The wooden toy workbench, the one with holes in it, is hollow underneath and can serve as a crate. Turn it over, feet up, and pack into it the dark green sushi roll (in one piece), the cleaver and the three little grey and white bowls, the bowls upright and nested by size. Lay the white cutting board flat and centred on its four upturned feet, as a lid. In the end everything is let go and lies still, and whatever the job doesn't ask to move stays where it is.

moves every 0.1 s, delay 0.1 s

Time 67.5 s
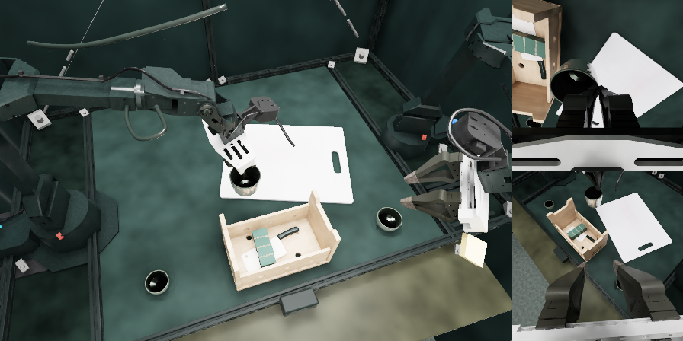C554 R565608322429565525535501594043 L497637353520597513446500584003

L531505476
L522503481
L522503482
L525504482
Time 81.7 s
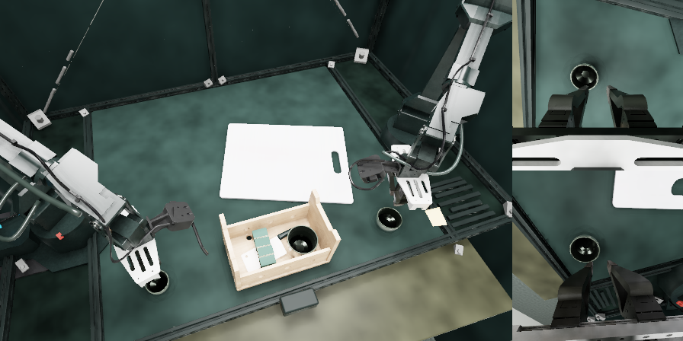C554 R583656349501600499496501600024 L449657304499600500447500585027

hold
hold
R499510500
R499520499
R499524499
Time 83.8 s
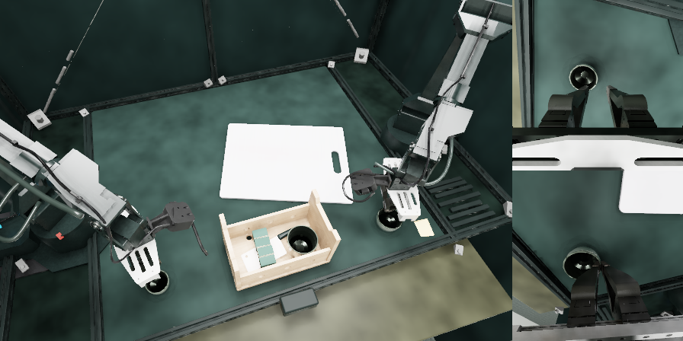C554 R583668348500600499496501600003 L449658304499600500448499585027

hold
R500486500500500500504
R500472500
R499464498
R498464497
R497476497
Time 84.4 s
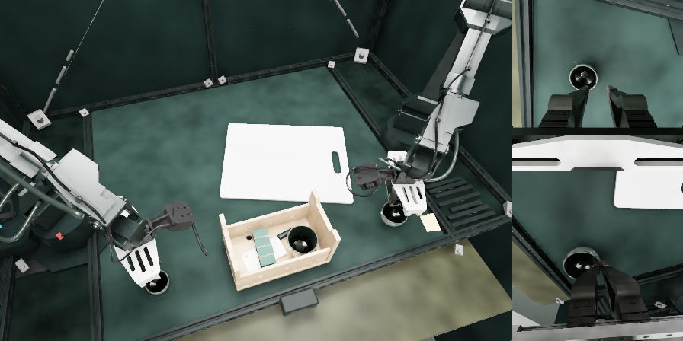C554 R584659349502600500496500600003 L449658304499600500448499585027

R497486498
R497492498
R496493498
R496494498
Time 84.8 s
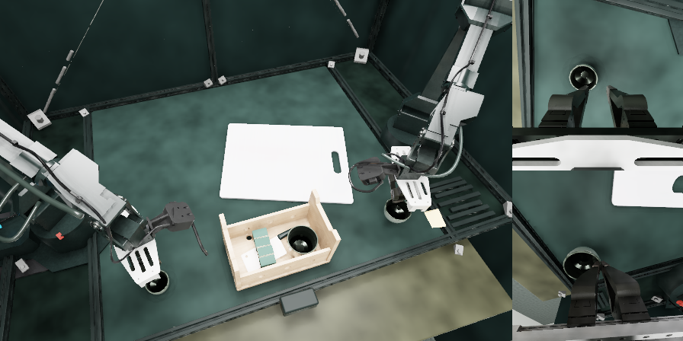C554 R584657349502600500496500600003 L449658304499600500448499585027

R496494498
R497496498
R498497499
R498498500
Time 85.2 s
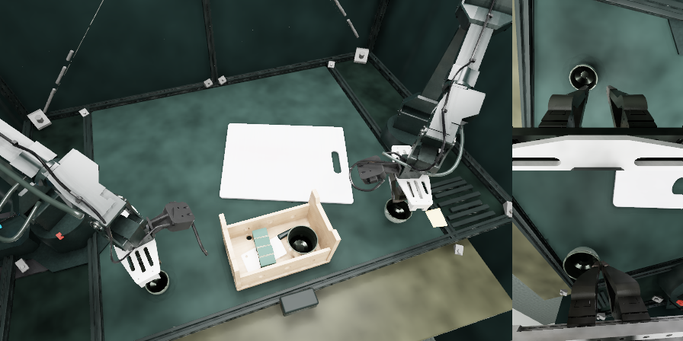C554 R583656348501600499496501600003 L449658304499600500448499585027

R498499501
hold
hold
hold
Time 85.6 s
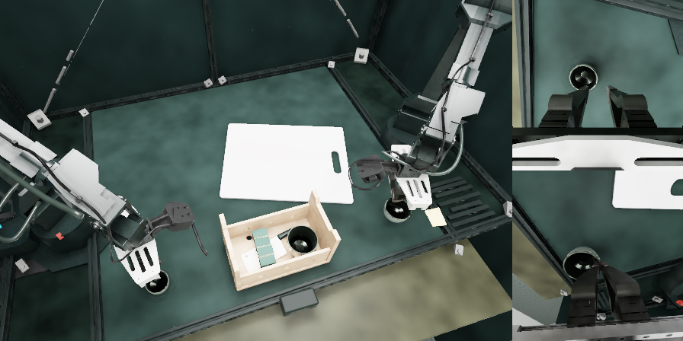C554 R583655348501600499496501600003 L449658304499600500448499585027

hold
R499481500499498500500
R499462499498496500500
R488448496497495499500
R477445492496494499500
R467460490496495499500
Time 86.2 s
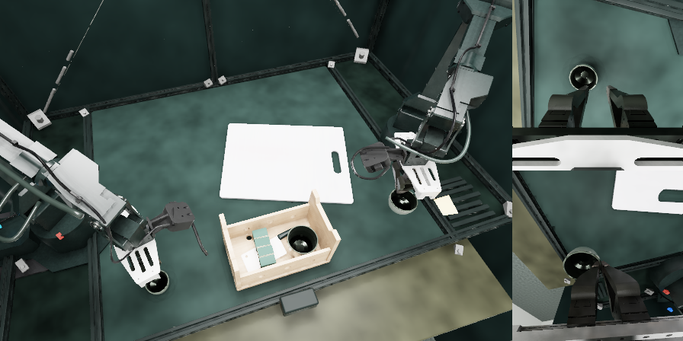C554 R579640347501600495490505599003 L449658304499600500448499585027

R463477489497496499500
R462488487498496499500
R474494490499497499500
R473498490499497499500
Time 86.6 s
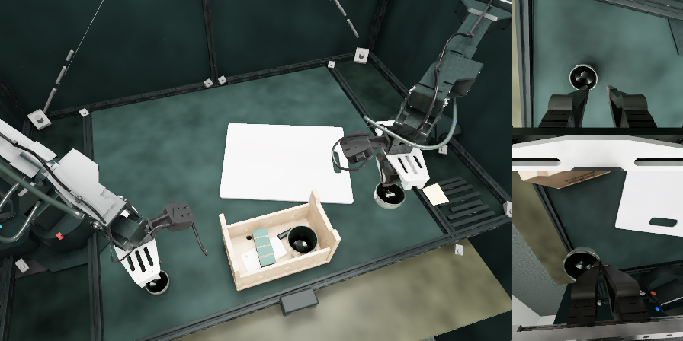C554 R566633343501600492485508599003 L449658304499600500448499585027

R469500488498496499500
R461501488498497499500
R471501491
R472500490499497499500
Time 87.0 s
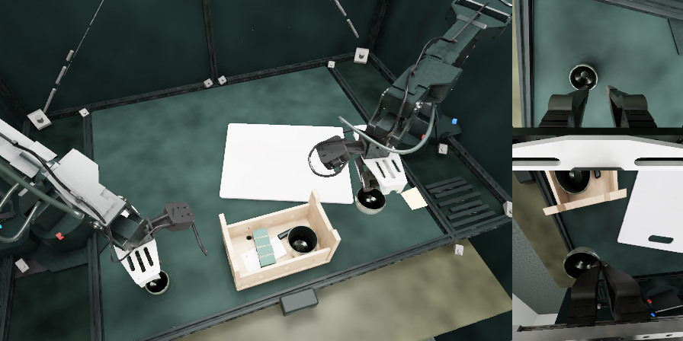C554 R555633339502600491482510598003 L449658304499600500448499585027

R468500488498496499500
R462500487498496499500
R472500491
R472500491498498500500
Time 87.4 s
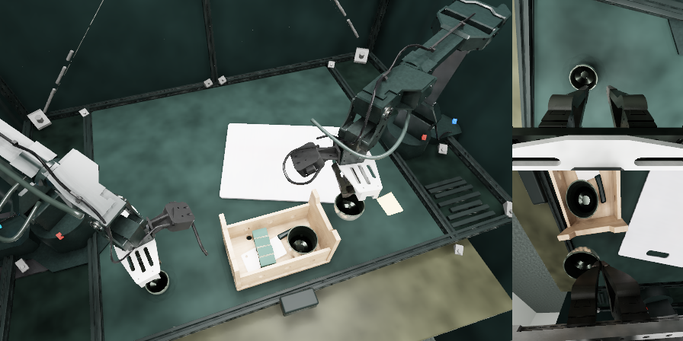C554 R544633336503599489479511597003 L449658304499600500448499585027

R468500488497497500500
R462500487497496499500
R472499491498497499500
R477511492498497499500
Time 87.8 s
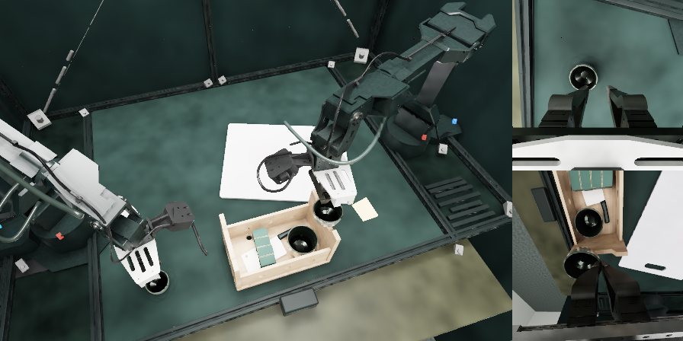C554 R533634332504599487476513596003 L449658304499600500447499585027

R479523491497496500500
R479528491497496500500
R486529494497497500500
R494529497498498500500
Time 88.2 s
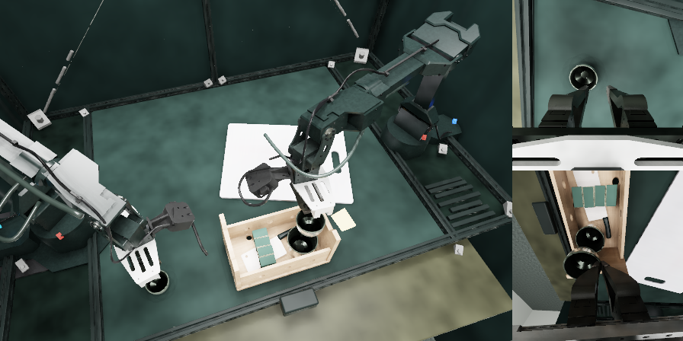C554 R526643330504599485472516595003 L449658304499600500447499585027

R500527499
R502525500499498499500
R502519500
R502517500
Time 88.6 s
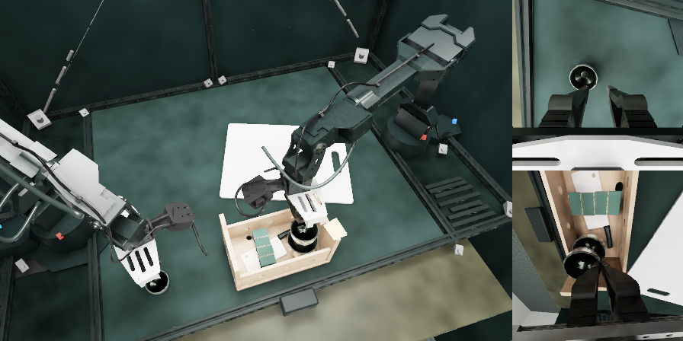C554 R526650329504599484471516594003 L449658304499600500447499585027

R502515501
R502512501
R503511501
R503511501
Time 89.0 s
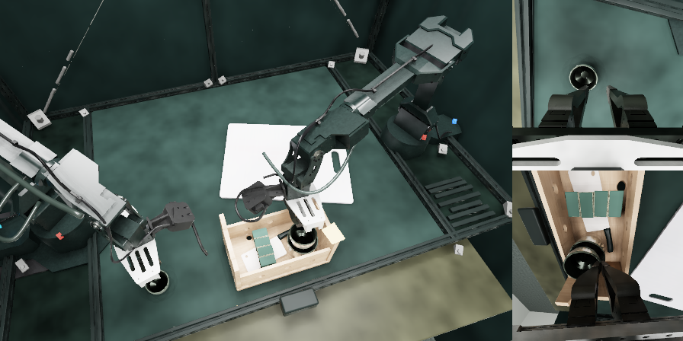C554 R526653329504599484471516594003 L449658304499600500447499585027

R502512501
R502511501
R503508500
R503505501
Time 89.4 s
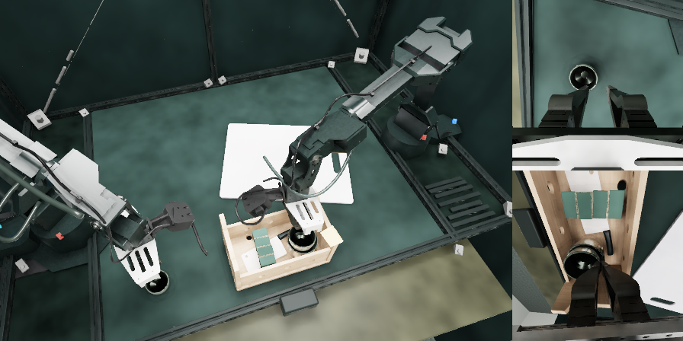C554 R526656329504599484471517594003 L449658304499600500447499585027

R503503501
R503503501
R503502500
R503502500
R502502500
hold
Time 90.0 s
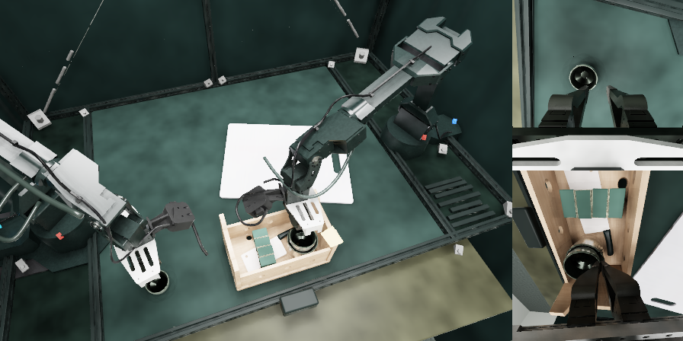C554 R526657329505599484471517594003 L449658304499600500447499585027

hold
hold
hold
R500499500500500500514
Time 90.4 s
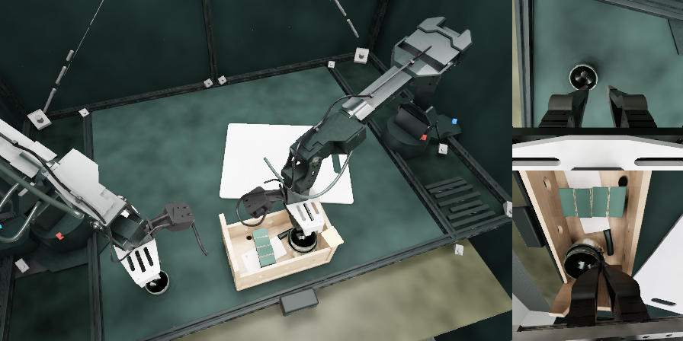C554 R526657329505599484471517594004 L449658304499600500447499585027

R500499500500500500511
R500499500500500500506
hold
hold
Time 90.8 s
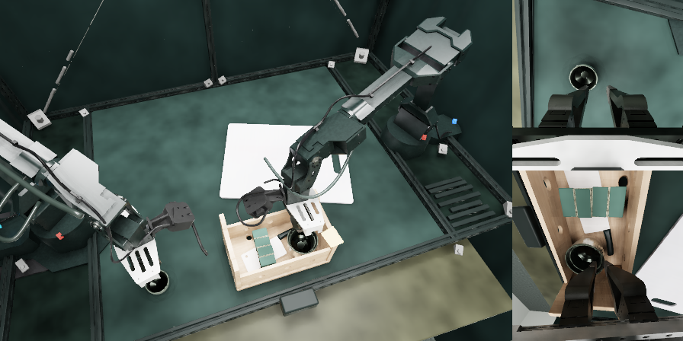C554 R526657329505599484471517594013 L449658304499600500447499585027

hold
R500482500
R500465501
R498455500
R496452500
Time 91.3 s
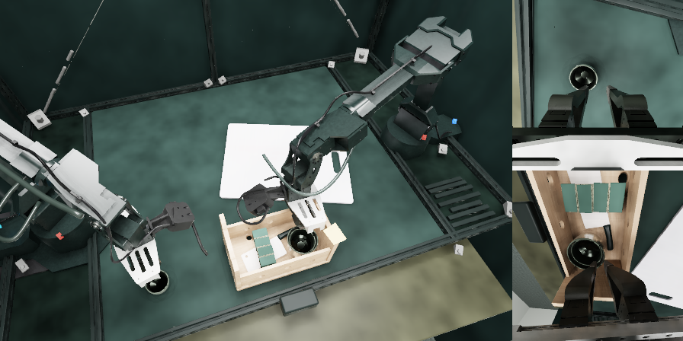C554 R527651330507599485470516594013 L449658304499600500447499585027

R496467500
R497480500
R497489500
R497490500
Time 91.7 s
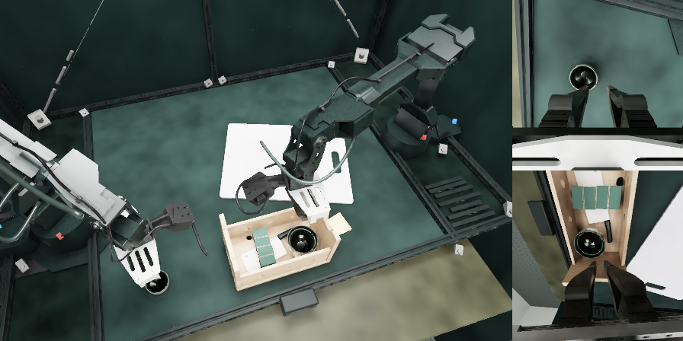C554 R527645330507599485470516594013 L449658304499600500447499585027

R498491499
R497490499
R497493499
R498496500
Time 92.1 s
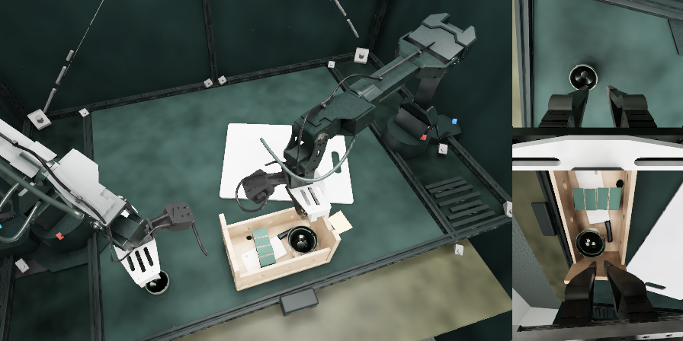C554 R527643330506599484470517594013 L449658304499600500447499585027

hold
hold
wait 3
R494500502496495503500
R488499504492490506500
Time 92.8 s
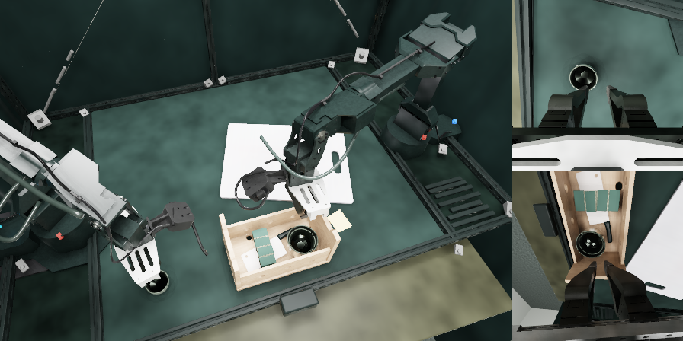C554 R526642330504598483468518593013 L449658304499600500447499585027

R483500508489487509500
R482501509487487509500
R482502509486486509500
R482503509486486509500
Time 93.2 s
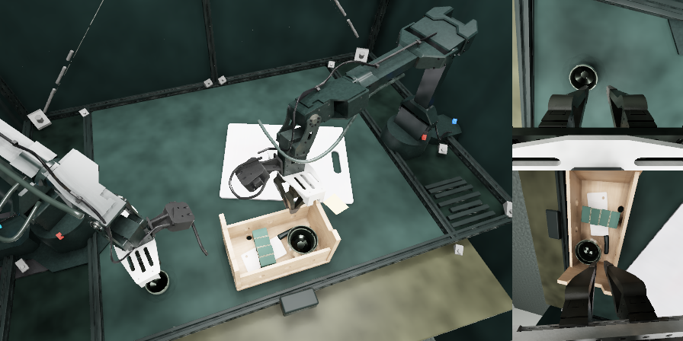C554 R518640332497595467450527582013 L449658304499600500447499585027

R482503508487486509500
R483503507487486509500
R483502507486486509500
R483502507486485509500
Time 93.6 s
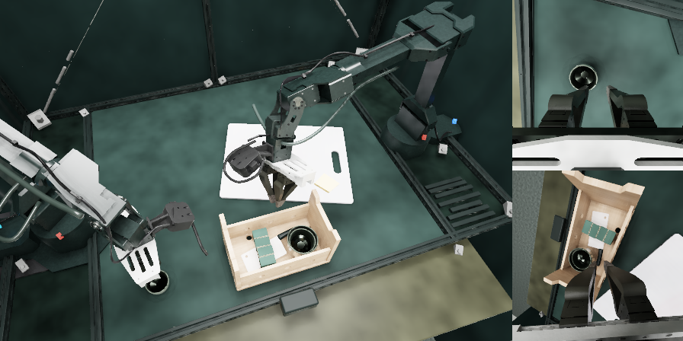C554 R510639335492586449429531563013 L449658304499600500447499585027

R483502507486486509500
R483504506486486508500
R483508506486486506500
R483509505486485506500
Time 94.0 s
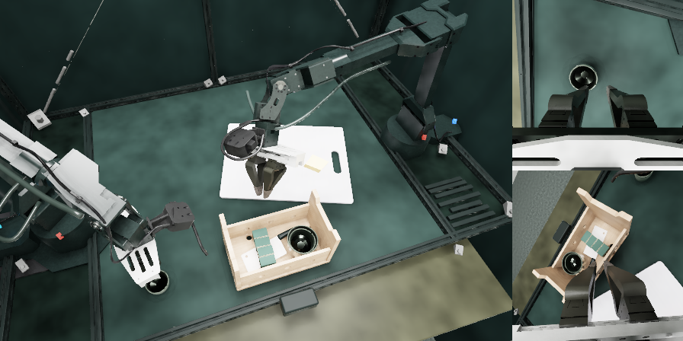C554 R504637338492577436416530546013 L449658304499600500447499585027

R482506506485485507500
R481504505485486507500
R480503504485485507500
R480503505485485507500
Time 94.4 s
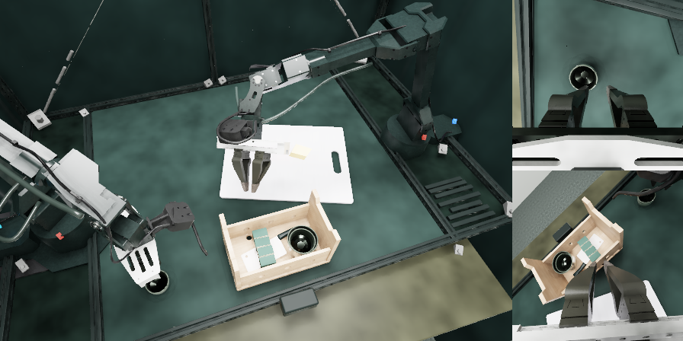C554 R497637341498564423406525524013 L449658304499600500447499585027

R481503505485485508500
R482502505485485508500
R481502505485484508500
R482501504486485507500
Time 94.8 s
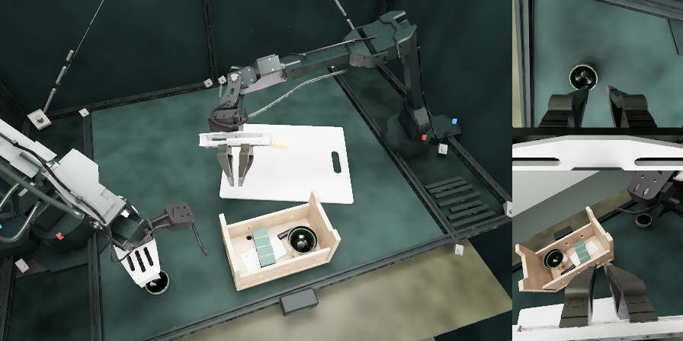C554 R489637344508549413401514499013 L449658304499600500447499585027

R489502502490490504500
R491502501491491504500
R492502500491491504500
R492503501492492503500
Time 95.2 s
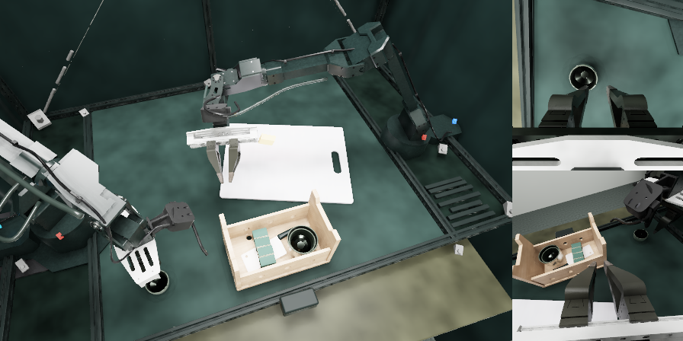C554 R485636345514542410401507488013 L449658304499600500447499585027

R492502502493493502500
R495503501494495501500
R496503500494495502500
R495503500494495502500
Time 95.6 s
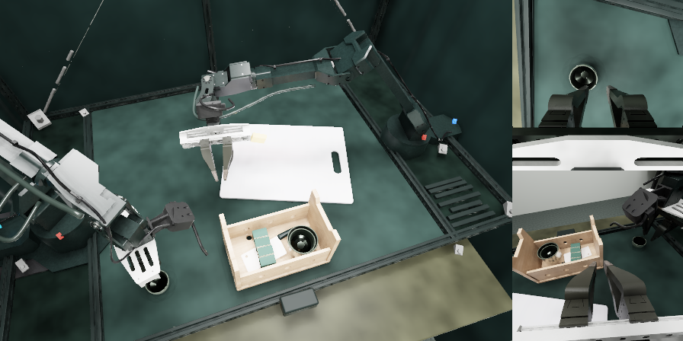C554 R483636346518537409402503482013 L449658304499600500447499585027

R494502501494494502500
R496503500495495501500
R498504499497497500500
R500503498
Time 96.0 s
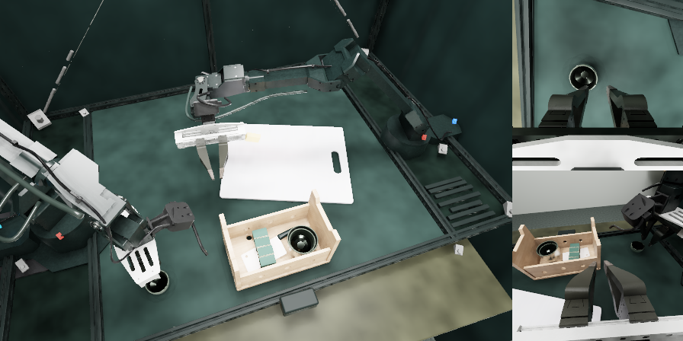C554 R481636347522534409403499477013 L449658304499600500447499585027

R501503498
R501503497
R501504497
R501503498
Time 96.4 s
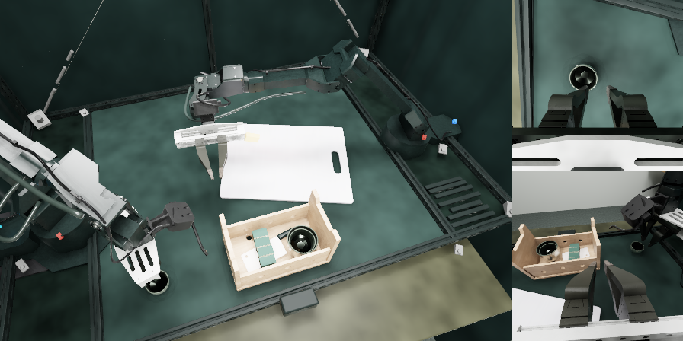C554 R481636347522533408403499476013 L449658304499600500447499585027

R501502498
R501501498
hold
R501501499
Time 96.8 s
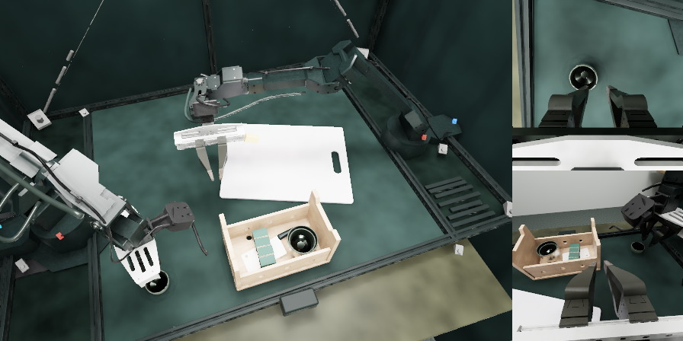C554 R481636346522533408403499476013 L449658304499600500447499585027

R501501499
R501501499
hold
L500510500
L499521500
L499526500
L499525500
L499521500
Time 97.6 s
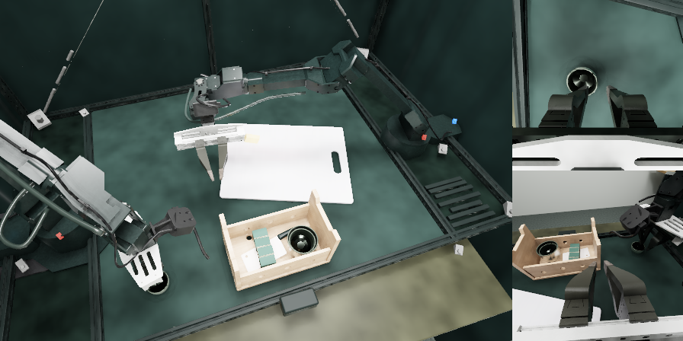C554 R481636346522533408403500476013 L449665304499600500448500585027

L499519500
L499513500
L498507500
L498503500
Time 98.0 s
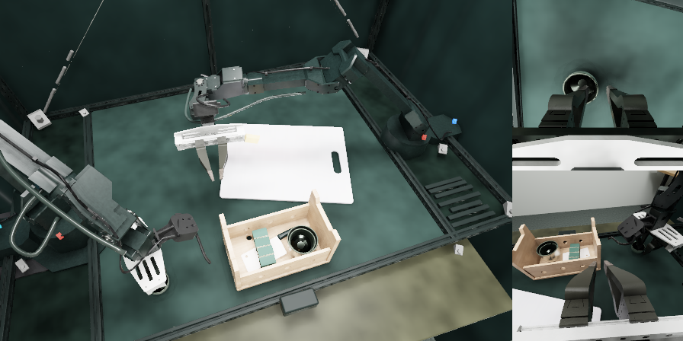C554 R481636346522533408403500476013 L450669304500600500448500585027

L498502501
L498502501500500500494
L499502501500500500494
L499501500500500500488
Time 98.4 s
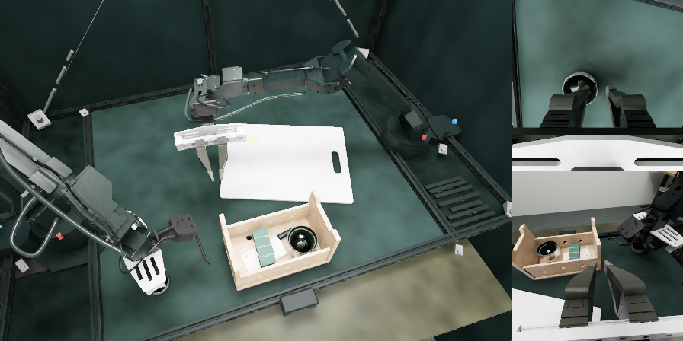C554 R481636346522533408403500476013 L449669304500600500448500585022

L499501500500500500488
L499500500500500500490
L500500500500500500493
L500500500500500500495
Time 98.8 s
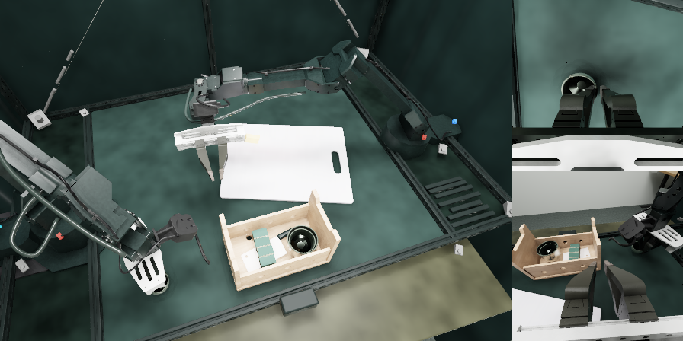C554 R481636346522533408403500476013 L449669304499600500448500585003

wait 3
L500500500500500500504
L500486500
L500472500
L502465499
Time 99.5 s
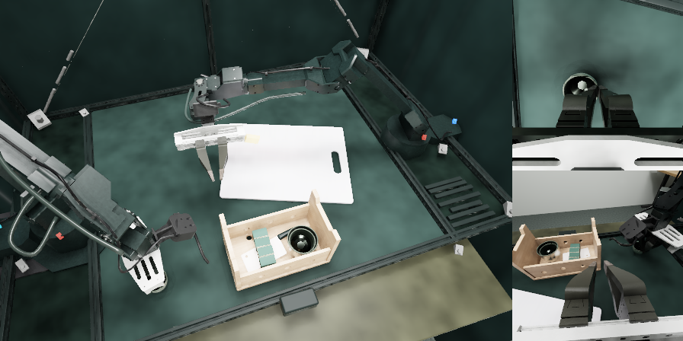C554 R481636346523533408403500476013 L448666305498600501448498585003

L504465498
L505476498
L505486498
L505493498
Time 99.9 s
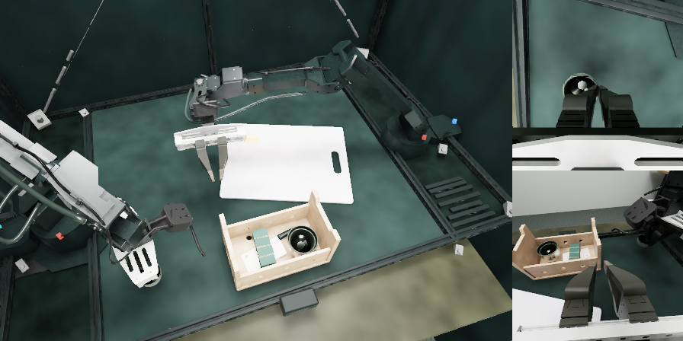C554 R481636346523533408403500476013 L448659305498600501448498585003

L505495498
L505495497
L505495497
L504496499
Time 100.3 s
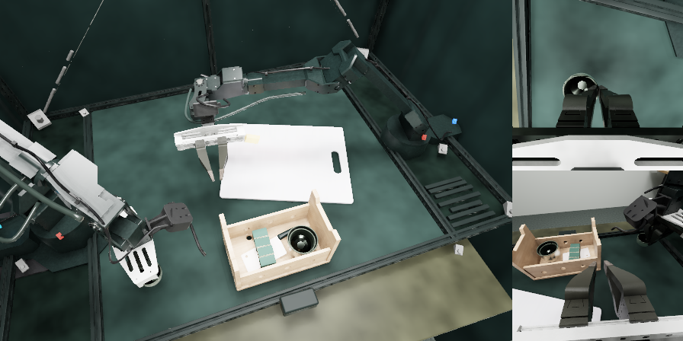C554 R481636346523533408403500476013 L449658304499600500448499585003

L503497499
L501499500
hold
hold
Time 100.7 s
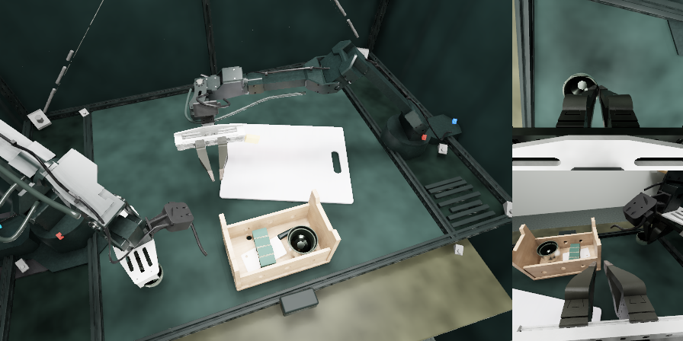C554 R481636346523533408403500476013 L449657304499600500448500585003

L513487503
L525475506498500499500
L537466510
L542462512497499499500
L545463513
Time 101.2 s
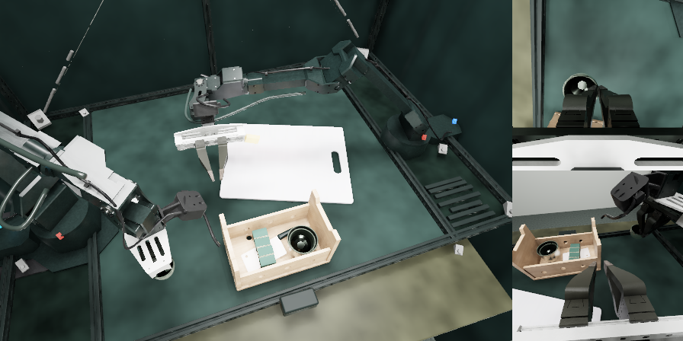C554 R481636346523533408403500476013 L460647307501600498448502586003

L548465513497499499500
L546475513497499499500
L543483512
L540487511498500499500
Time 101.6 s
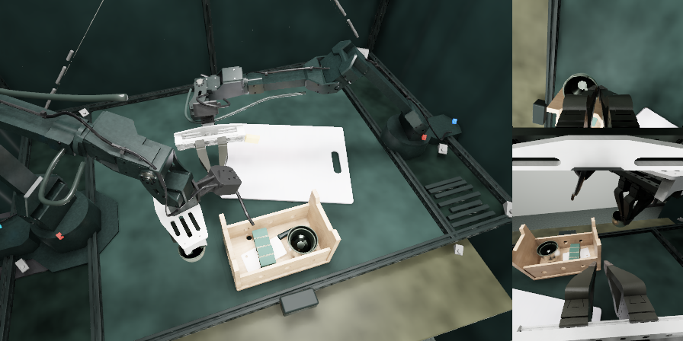C554 R481636346523533408403500476013 L477636312502600495448506585003

L540492510
L541495511498499498500
L540497511
L541500512498500498500
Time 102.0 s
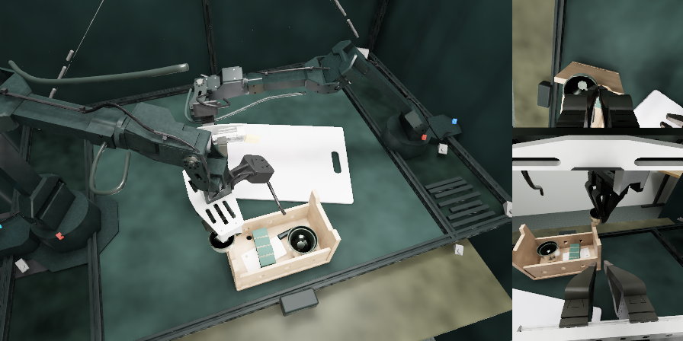C554 R481636346523533408403500476013 L489635315504600494448507585003

L541503512498500498500
L540504512497500498500
L539507512497499498500
L539509511
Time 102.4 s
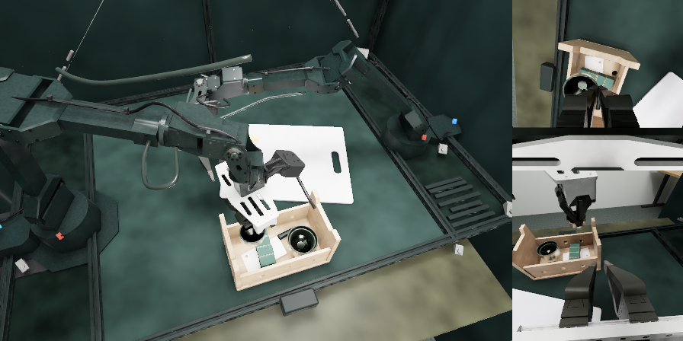C554 R481636346523533408403500476013 L503638319505599491448510585003

L538510511498500498500
L536511511
L531511510
L526509509498499498500
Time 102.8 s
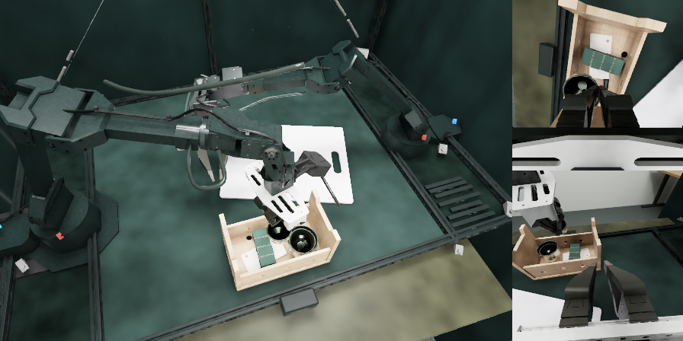C554 R481636346523533408403500476013 L515643323505599490448512585003

L522506508498500498500
L517503507
L514501506
L512500505
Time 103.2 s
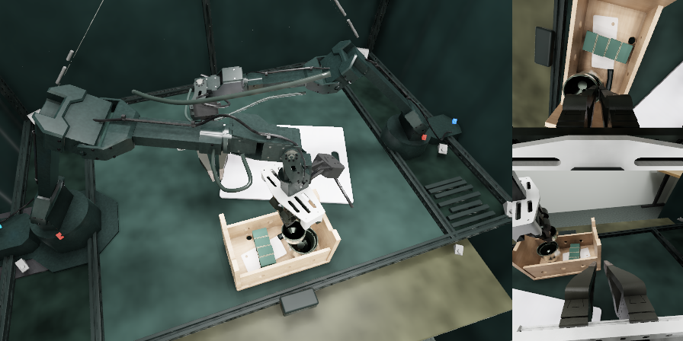C554 R481636346523533408403500476013 L522647324505599488448513584003

L510499505499500497500
L509498505
L509497505
L509498505
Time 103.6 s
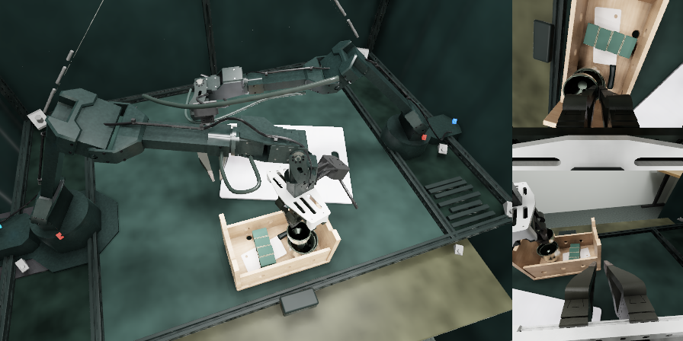C554 R481636346523533408403500476013 L524649325506599488448514584003

L509498505
L506495505
L504494504
L502493504
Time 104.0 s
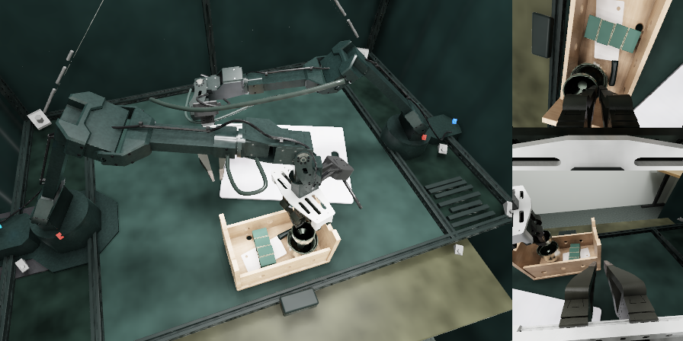C554 R481636346523533408403500476013 L526650325506599488448514584003

L501493504
L501493504
L501493504
L501493502
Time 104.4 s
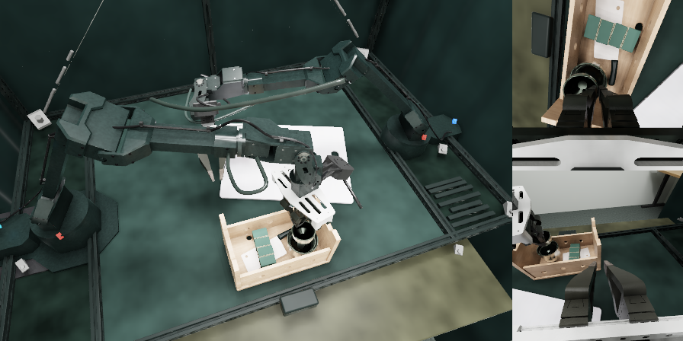C554 R481636346523533408403500476013 L526650326506599488448514584003

L501494501
L501494500
L501494500
L500495500
L500496500
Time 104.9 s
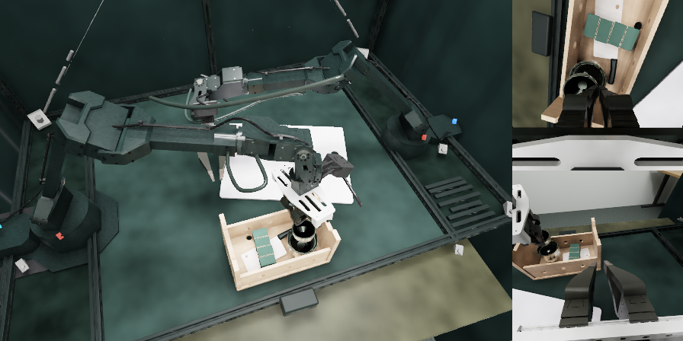C554 R481636346523533408403500476013 L526649326507599487448515584003

L501498500
hold
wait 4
L500508500
L500515500
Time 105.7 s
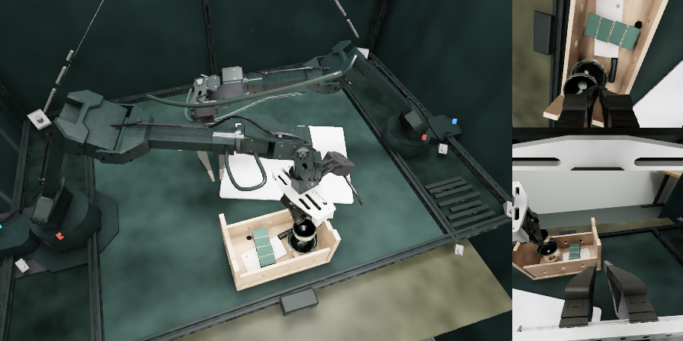C554 R481636346523533408403500476013 L527648326509599487448515584003

L500519500
L498521500
L497519500
L496519500500500503500
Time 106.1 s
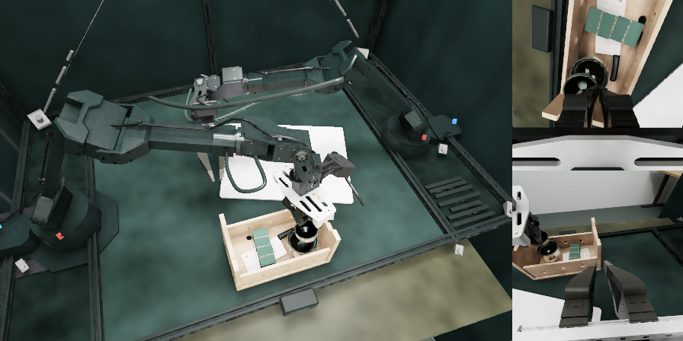C554 R481636346523533408403500476013 L528650326511599488449516584003

L496520500500500503500
L496522500500500503500
L496522500500500504500
L496523500499500504500
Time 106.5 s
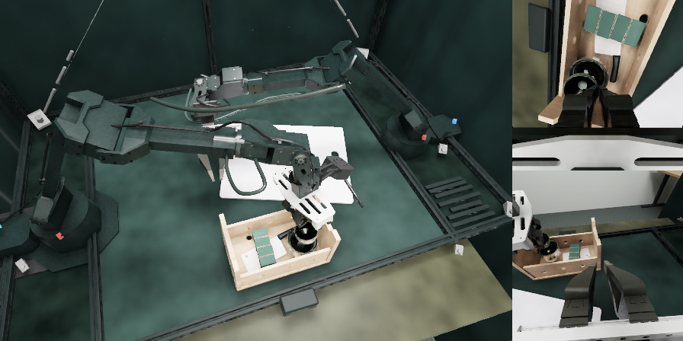C554 R481636346523533408403500476013 L528653327511599488449516584003

L495520500499500504500
L495517500500500503500
L496514500500500503500
L496514500500500503500
